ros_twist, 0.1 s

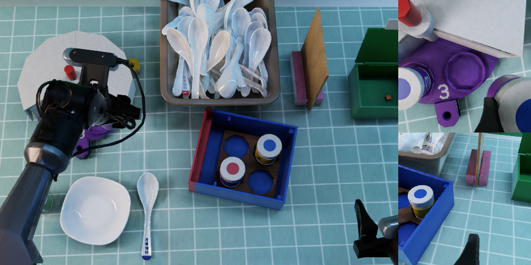R 226 -254 191, 87 16 -48, 18 -98 1, 70. L 409 199 154, 34 -5 -94, -16 -99 -1, 47. Camera 53 40 1034, 33 0 -94, -1 -100 0

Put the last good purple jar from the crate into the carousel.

right_twist: {linear: {x: 0.000, y: 0.000, z: 0.000}, angular: {x: 0.00, y: 0.00, z: 0.00}}
right_gripper: {position: 0.070}
left_twist: {linear: {x: 0.025, y: 0.064, z: -0.065}, angular: {x: -0.02, y: 0.00, z: 0.12}}
left_gripper: {position: 0.002}
